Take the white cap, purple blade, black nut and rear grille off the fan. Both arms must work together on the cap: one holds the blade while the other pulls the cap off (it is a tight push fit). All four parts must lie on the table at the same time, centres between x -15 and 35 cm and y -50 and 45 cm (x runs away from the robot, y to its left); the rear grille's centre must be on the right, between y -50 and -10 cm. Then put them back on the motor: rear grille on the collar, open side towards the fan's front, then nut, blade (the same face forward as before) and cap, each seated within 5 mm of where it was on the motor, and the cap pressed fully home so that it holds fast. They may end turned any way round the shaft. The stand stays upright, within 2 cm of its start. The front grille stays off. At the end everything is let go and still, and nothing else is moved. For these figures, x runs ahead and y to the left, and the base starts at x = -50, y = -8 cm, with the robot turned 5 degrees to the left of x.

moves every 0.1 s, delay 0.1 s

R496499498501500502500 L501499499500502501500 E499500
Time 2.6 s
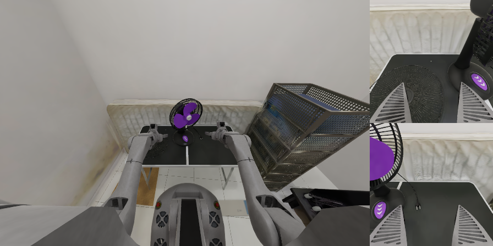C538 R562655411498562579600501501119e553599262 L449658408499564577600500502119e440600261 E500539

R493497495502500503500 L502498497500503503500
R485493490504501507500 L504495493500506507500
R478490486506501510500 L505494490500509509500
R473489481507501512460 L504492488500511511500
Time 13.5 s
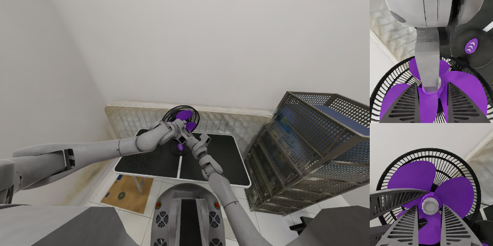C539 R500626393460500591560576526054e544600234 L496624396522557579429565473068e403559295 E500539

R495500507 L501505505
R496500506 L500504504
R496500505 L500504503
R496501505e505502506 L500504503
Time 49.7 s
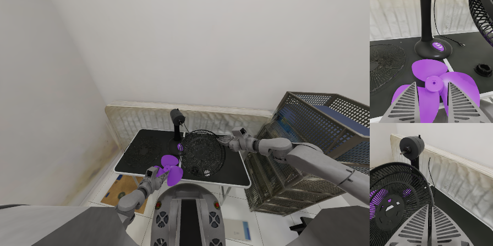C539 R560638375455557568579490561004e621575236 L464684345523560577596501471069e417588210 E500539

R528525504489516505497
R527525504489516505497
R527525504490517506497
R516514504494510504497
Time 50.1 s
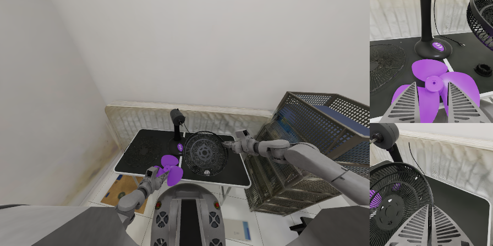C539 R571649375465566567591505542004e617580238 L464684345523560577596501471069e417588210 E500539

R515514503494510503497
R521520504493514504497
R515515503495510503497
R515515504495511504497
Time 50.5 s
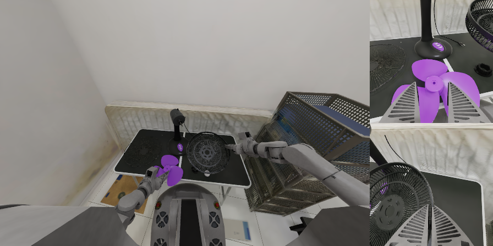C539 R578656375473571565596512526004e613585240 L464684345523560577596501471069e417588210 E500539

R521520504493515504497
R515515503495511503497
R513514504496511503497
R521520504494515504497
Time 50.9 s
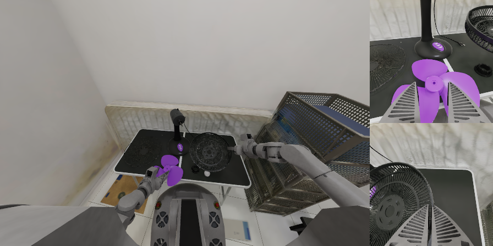C539 R585663376481575563598518509004e608589242 L464684345523560577596501471069e417588210 E500539

R514515503496510503497
R513515504497511503497e480513508
R520521503495516504497e474515511
R513516501496511503497
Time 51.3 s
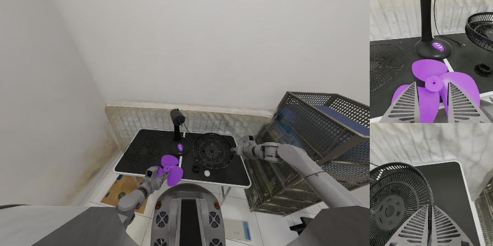C539 R593671376489579561597521490004e601593245 L464684345523560577596501471069e417588210 E500539

R511515502497511504497
R519521502496516504497
R513515503497512503497
R509512504498510503497
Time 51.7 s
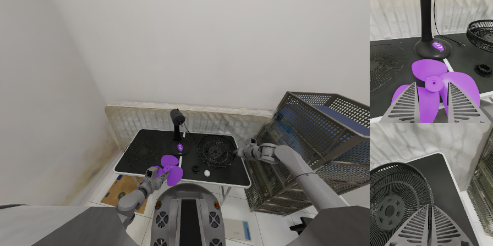C539 R600679375497582557593524471004e594597248 L464684345523560577596501471069e417588210 E500539

R514513503498512502497
R514515502498513502497
R505508504499507502497
R505506504500506502497
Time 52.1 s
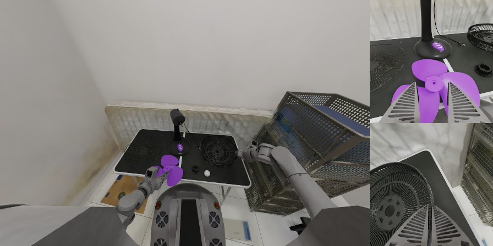C539 R605684375503584554587525458004e589598251 L464684345523560577596501471069e417588210 E500539

R507506503500507501497
R507507502499507501497
R505505503499505501497
R504503504500504501497
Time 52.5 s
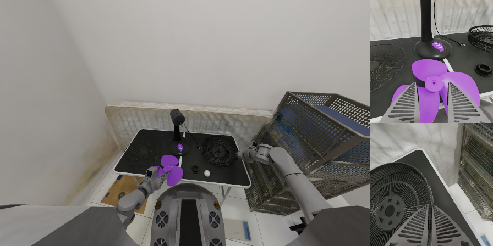C539 R607687375506585552583525450004e586599253 L464684345523560577596501471069e417588210 E500539

R503502503501504501497
R504502502500503501497
R504503501500503501497
R504503502500503501497
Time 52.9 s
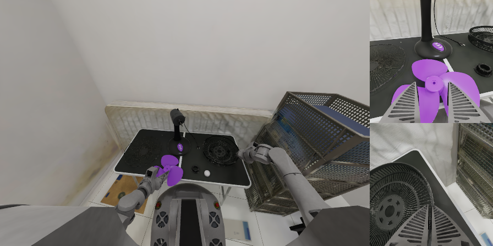C539 R609689375507585552581525447004e585599254 L464684345523560577596501471069e417588210 E500539

R503503503500503500497
R502501503
R500499503
R500499503
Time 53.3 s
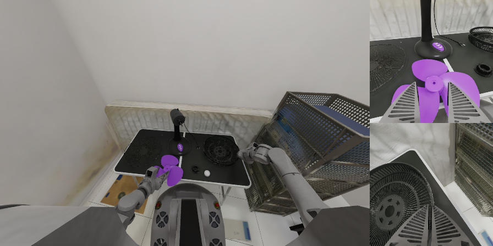C539 R610690375508586551579526444004e585600254 L464684345523560577596501471069e417588210 E500539

R500499503
R500499503
hold
hold
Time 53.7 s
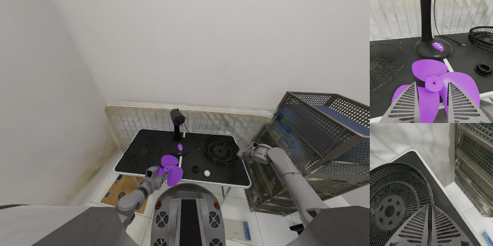C539 R610689375509585551579526444004e584600255 L464684345523560577596501471069e417588210 E500539

hold
R499503500
R499506500
R499509500
R499511500
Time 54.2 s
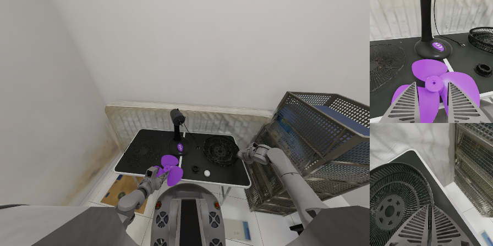C539 R610691375509585551579525444004e584600255 L464684345523560577596501471069e417588210 E500539

R499509500
R499507501
R498504501501500501527
R499502500500500501527
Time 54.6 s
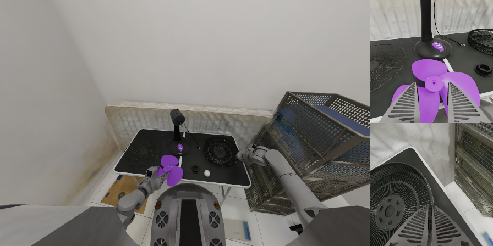C539 R610694376509585552579526444007e584600255 L464684345523560577596501471069e417588210 E500539

R499501499500500500520
R499501498
hold
R500502497
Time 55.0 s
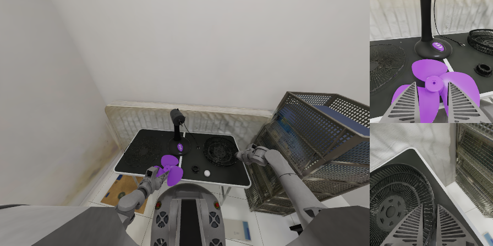C539 R610694376508585552579526444029e584600255 L464684345523560577596501471069e417588210 E500539

R500502498
R500499498
R500496497
R499492494
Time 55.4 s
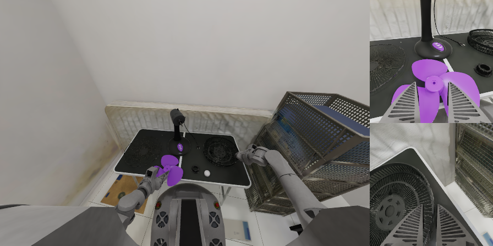C539 R610694375509585552579526444029e584600255 L464684345523560577596501471069e417588210 E500539

R499488492
R498487491
R497488491
R498491492
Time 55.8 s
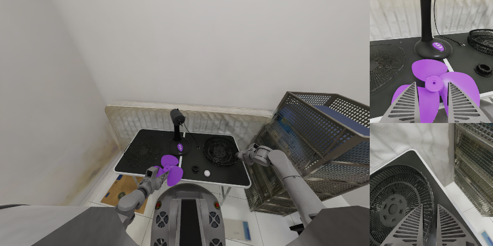C539 R610689373509585552579526444029e584600252 L464684345523560577596501471069e417588210 E500539

R498494494
R499497497
hold
hold
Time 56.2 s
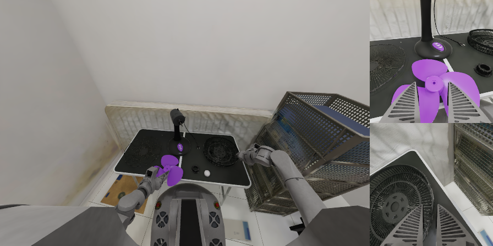C539 R609687371509585552579526444029e584600249 L464684345523560577596501471069e417588210 E500539

hold
hold
hold
R501502502
R501504504
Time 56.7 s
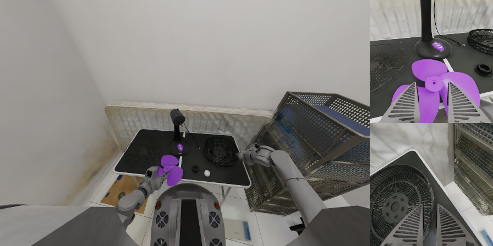C539 R609687371509585552579526444029e584600250 L464684345523560577596501471069e417588210 E500539

R502508508
R501510511
R502507510
R502505509
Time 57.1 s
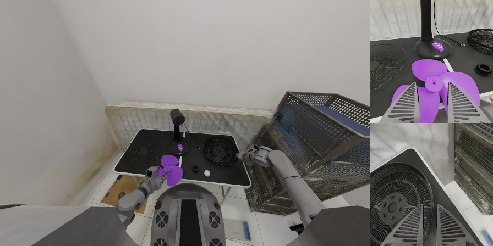C539 R609691372508585551578526444029e584600252 L464684345523560577596501471069e417588210 E500539

R503505508500499500500
R502505507
R503503507
R501503506
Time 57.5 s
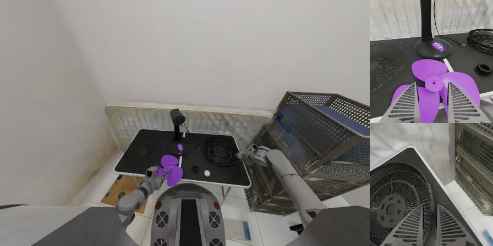C539 R610693374507586551579526444029e584600255 L464684345523560577596501471069e417588210 E500539

R502501506
R501502505
R501503506
R501502505
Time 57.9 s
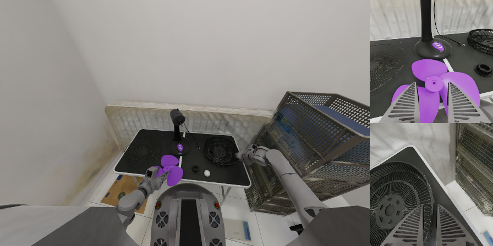C539 R610695375507586551579526444029e584599256 L464684345523560577596501471069e417588210 E500539

R501499504501499499471
R501499503501499499471
R501499503500500499489
R501500502
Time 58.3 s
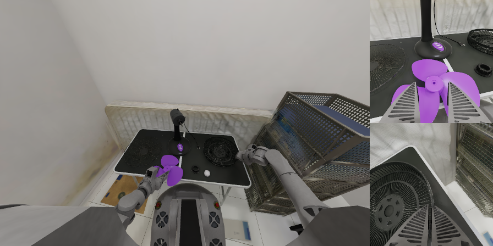C539 R610695376508585551579526445004e584599256 L464684345523560577596501471069e417588210 E500539

R500499502
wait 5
R500495501
R500490501
R495480501501497500497
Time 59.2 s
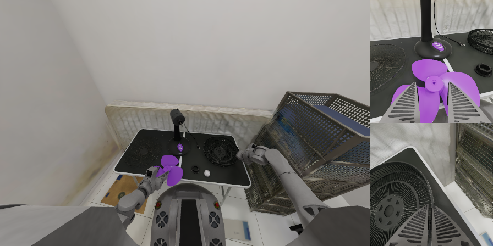C539 R610694376509586551579525444004e585599256 L464684345523560577596501471069e417588210 E500539

R492474500502494500497
R487473498502488499497
R483474497503484498497
R478474498504482497497
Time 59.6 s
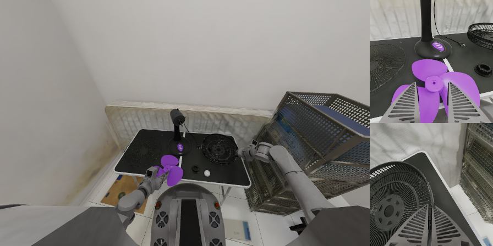C539 R606684378503584555585526455004e588598253 L464684345523560577596501471069e417588210 E500539

R474477496504481497497
R475477496505480496497
R477477495505480495497
R477477495505481495497
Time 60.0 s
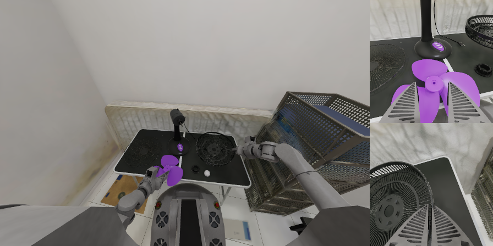C539 R595673378491579560595525481004e597595248 L464684345523560577596501471069e417588210 E500539

R477476495506481495497
R476476495507481495497
R476476496508482495497
R475476496508482495497
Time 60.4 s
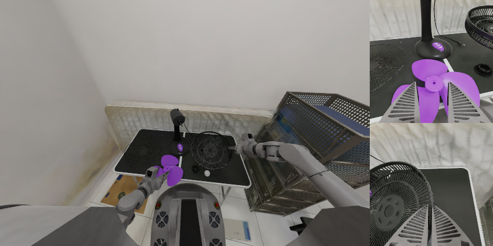C539 R586663377480574564598519509004e606590243 L464684345523560577596501471069e417588210 E500539

R474475496508482495497
R475475496509483495497e515487489
R475475496510483495497e513487488
R474475496510483495496
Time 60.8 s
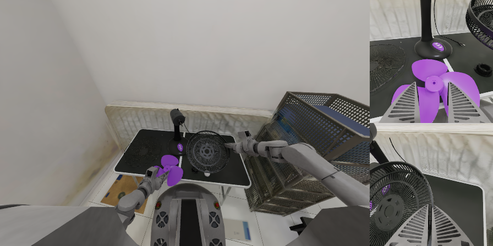C539 R575653377469568567593509534004e613584239 L464684345523560577596501471069e417588210 E500539

R475474497511484495496
R474475497512484495496
R473476495512484495496
R473476496512484494496
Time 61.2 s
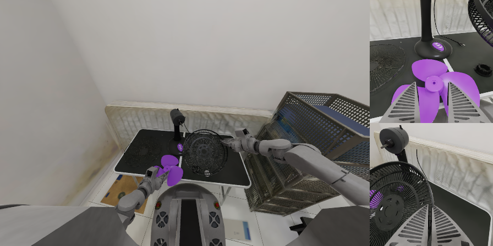C539 R565642377458559569584495555004e618579236 L464684345523560577596501471069e417588210 E500539

R473476496512485494496
R472476497513485495496
R472476497513485495496
R474476498513486495496
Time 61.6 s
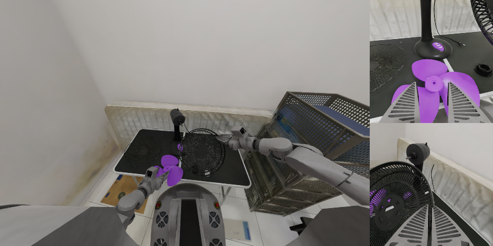C539 R555631377448550569569477568004e621576235 L464684345523560577596501471069e417588210 E500539

R475476500514487495496
R474474502515488495496
R475473503516488495496
R475473504516489495496
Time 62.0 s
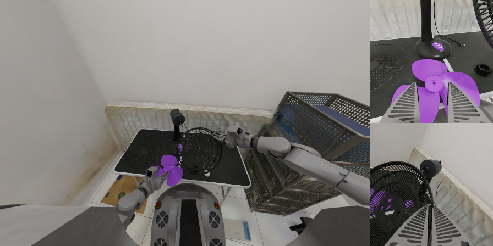C539 R544622376439540568554457573004e621575237 L464684345523560577596501471069e417588210 E500539

R475474505516489495496
R475473507517490495496
R476472508518490496496e491512512
R476472509518491496496e489513513
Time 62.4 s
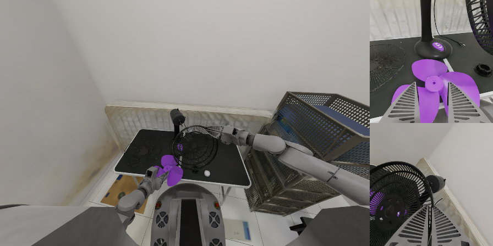C539 R534613378431530566538437568004e620577241 L464684345523560577596501471069e417588210 E500539

R475473509518491496496
R475472511518492496496
R476471512519492497496
R476472513519493497496
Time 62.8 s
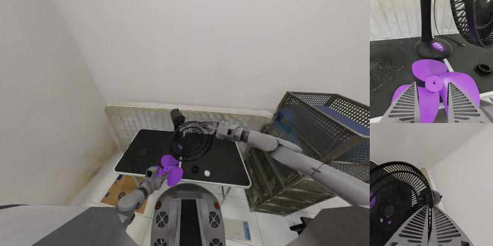C539 R524604380425519563525420554004e616581247 L464684345523560577596501471069e417588210 E500539

R476472514519493497496
R477475519517494498497
R478477523515496499496
R487483517509498500497
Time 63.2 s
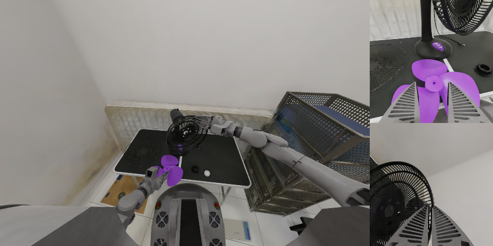C539 R514597386420509559516408535004e610586256 L464684345523560577596501471069e417588210 E500539

R491487517504499501496
R491493519
R491493519502500500497
R492493516
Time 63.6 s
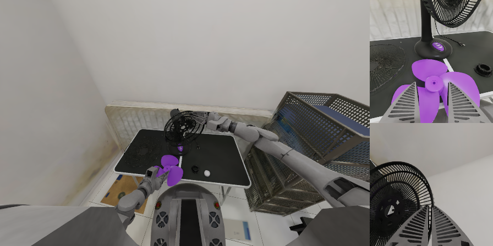C539 R510594392419505558515406530004e605588263 L464684345523560577596501471069e417588210 E500539

R496496509
R497497508
R497499508
R496498508
